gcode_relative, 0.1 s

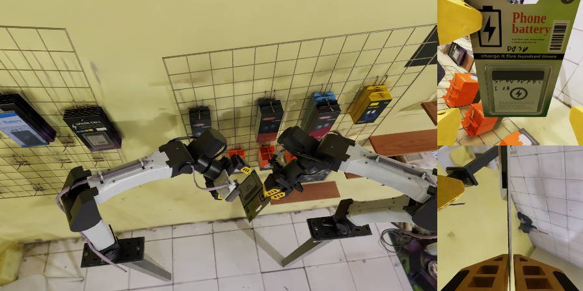R 76 -130 404, -31 68 -66, -31 -73 -61, 2. L 127 -45 393, -20 -70 -69, -47 69 -55, 87. Camera -192 29 1144, 52 -3 -85, -10 -99 -2

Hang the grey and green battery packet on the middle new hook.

T1 G91 G1 X-0.1 Y0.5 Z-0.3 A0.0 B0.0 C0.0 S0.0
T2 G91 G1 X-0.4 Y0.0 Z-0.1 A0.0 B0.0 C0.0 S87.9
